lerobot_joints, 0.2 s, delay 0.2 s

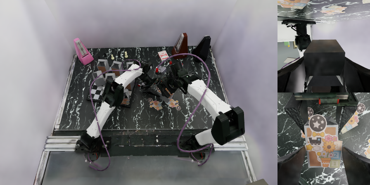R joints 24 83 67 -42 -15 -23, 300 -138 155, 37 44 -82, 78 -63 1, 72. L joints -36 152 138 -78 53 -87, 315 -115 98, -48 -64 -60, 79 -61 1, 62. Camera -157 -3 956, 48 3 -88, 0 -100 -3
{"right_j1.pos": 24.3, "right_j2.pos": 82.9, "right_j3.pos": 67.2, "right_j4.pos": -41.8, "right_j5.pos": -15.2, "right_j6.pos": -22.7, "right_grip.pos": 81, "left_j1.pos": -35.7, "left_j2.pos": 151.8, "left_j3.pos": 138.3, "left_j4.pos": -77.9, "left_j5.pos": 52.7, "left_j6.pos": -86.9, "left_grip.pos": 70}

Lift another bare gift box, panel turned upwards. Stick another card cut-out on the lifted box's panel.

{"right_j1.pos": 25.0, "right_j2.pos": 84.2, "right_j3.pos": 69.1, "right_j4.pos": -42.1, "right_j5.pos": -15.3, "right_j6.pos": -23.0, "right_grip.pos": 77, "left_j1.pos": -35.8, "left_j2.pos": 151.8, "left_j3.pos": 138.6, "left_j4.pos": -78.0, "left_j5.pos": 53.3, "left_j6.pos": -86.7, "left_grip.pos": 65}
